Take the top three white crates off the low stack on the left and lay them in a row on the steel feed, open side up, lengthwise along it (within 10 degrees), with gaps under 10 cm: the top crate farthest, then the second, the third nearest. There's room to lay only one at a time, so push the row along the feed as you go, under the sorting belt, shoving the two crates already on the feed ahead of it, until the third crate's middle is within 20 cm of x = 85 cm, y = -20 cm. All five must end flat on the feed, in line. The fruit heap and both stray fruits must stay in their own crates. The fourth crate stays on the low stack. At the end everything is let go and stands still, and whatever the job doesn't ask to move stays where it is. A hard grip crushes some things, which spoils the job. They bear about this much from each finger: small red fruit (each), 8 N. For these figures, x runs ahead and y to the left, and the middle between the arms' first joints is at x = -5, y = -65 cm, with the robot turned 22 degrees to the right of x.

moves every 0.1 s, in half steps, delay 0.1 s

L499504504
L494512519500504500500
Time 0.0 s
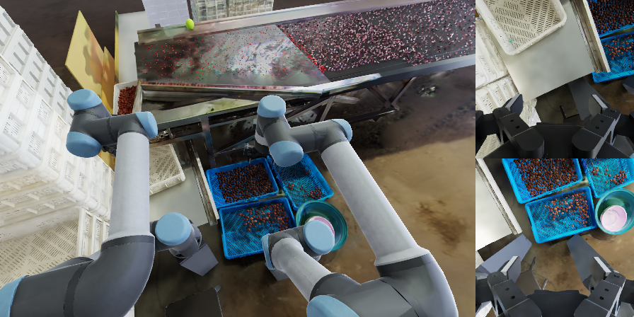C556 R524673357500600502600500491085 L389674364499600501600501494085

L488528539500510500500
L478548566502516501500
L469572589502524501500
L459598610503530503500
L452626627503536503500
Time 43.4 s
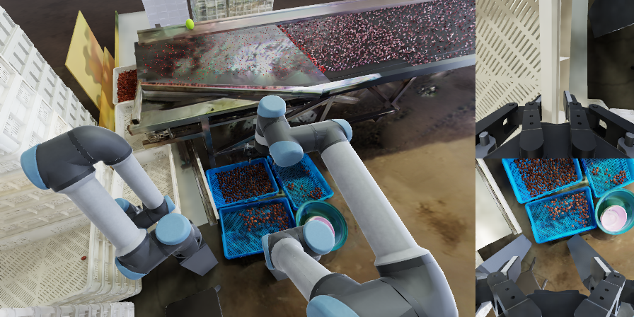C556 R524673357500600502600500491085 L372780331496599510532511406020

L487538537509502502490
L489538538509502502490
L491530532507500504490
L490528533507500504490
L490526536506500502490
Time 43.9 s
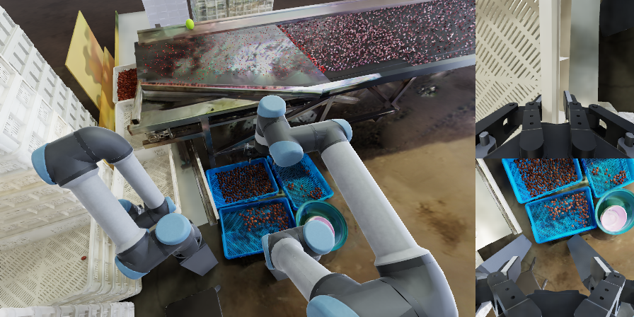C556 R524673357500600502600500491085 L371786335495599513532514406020

L486526541506500502490
L485526545506500502490
L485526548506500502490
L485526548506502502490
L485526548507502501490
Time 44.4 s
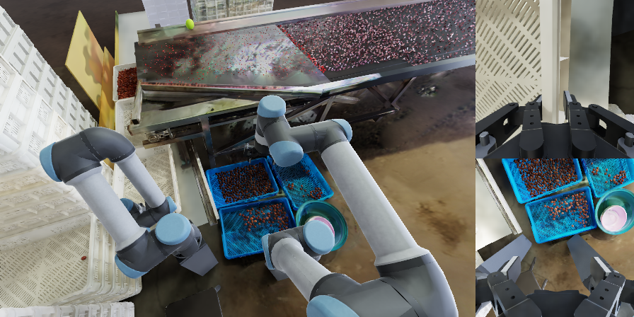C556 R524673357500600502600500491085 L369790340494599515532516407020

L488522542506502502490
L488520542506500502490
L487518544
L487518546
L484518550506500502490
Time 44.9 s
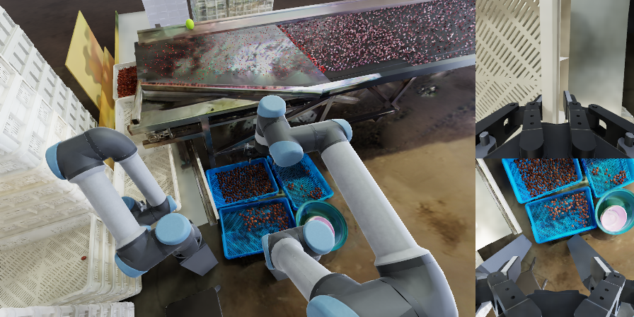C556 R524673357500600502600500491085 L367794345494598517531518407020

L486518551
L484518552
L484518552504502501490
L487514544
L487514544504502501490
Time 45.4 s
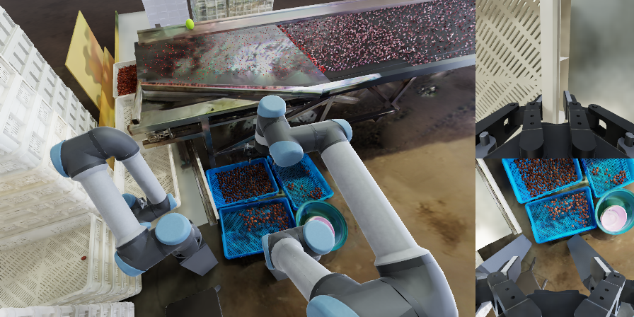C556 R524673357500600502600500491085 L365796351493598519531520407020

L488512545
L487512546
L486512551504500501490
L484512552
L486512554
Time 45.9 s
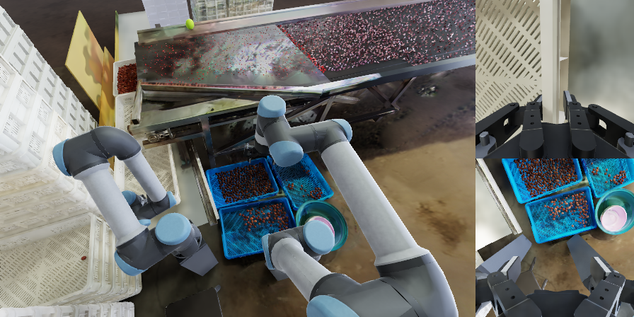C556 R524673357500600502600500491085 L363799357493598520531521407020

L486512554504500501490
L487510546
L487510546
L487510546
L487510549504500501490
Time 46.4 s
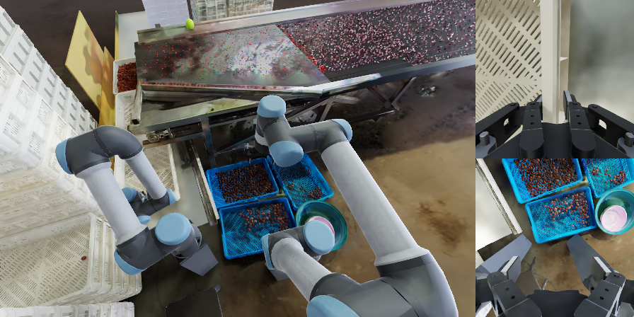C556 R524673357500600502600500491085 L361801363492597521531522408020

L486510551
L486510554
L485510555
L485508555504502501490
L487506546
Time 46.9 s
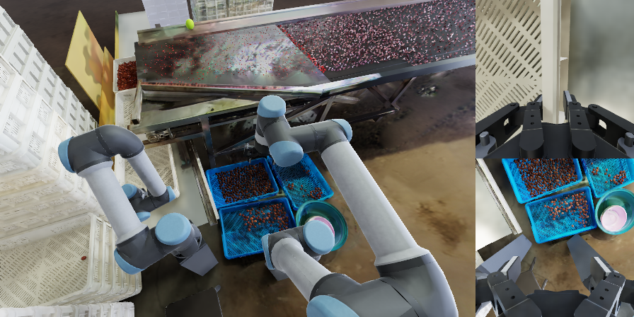C556 R524673357500600502600500491085 L359803370492597522531523408019

L487506546
L487506549
L487506552
L486506554
L485506555503500503490
